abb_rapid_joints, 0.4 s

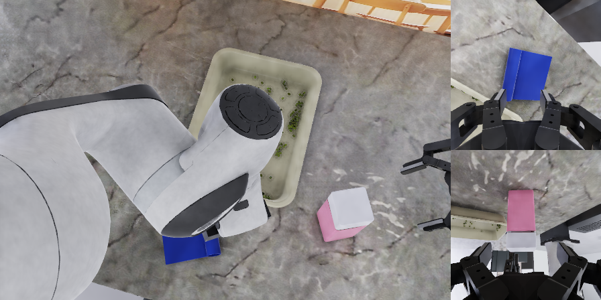R joints 1 28 -19 -112 41 88 -21, 464 -213 149, -39 72 -58, -88 -47 2, 85. L joints -14 -6 -8 -154 9 138 66, 345 104 120, -12 17 -98, -63 75 21, 46. Camera 173 3 871, 35 12 -93, 33 -95 0
T_ROB_R: MoveAbsJ [0.8,27.7,-19.4,-111.7,41.1,88.4,-20.9], vmax, fine, tool0;
T_ROB_R: g_MoveTo 84.9;
T_ROB_L: MoveAbsJ [-14.4,-5.8,-7.8,-154.0,8.9,138.0,66.4], vmax, fine, tool0;
T_ROB_L: g_MoveTo 45.6;

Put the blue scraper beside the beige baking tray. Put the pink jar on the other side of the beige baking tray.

T_ROB_R: MoveAbsJ [-0.6,30.9,-18.4,-108.2,41.9,85.5,-22.2], vmax, fine, tool0;
T_ROB_L: MoveAbsJ [-15.1,0.2,-8.8,-151.7,11.8,140.4,67.8], vmax, fine, tool0;
T_ROB_L: g_MoveTo 46.0;
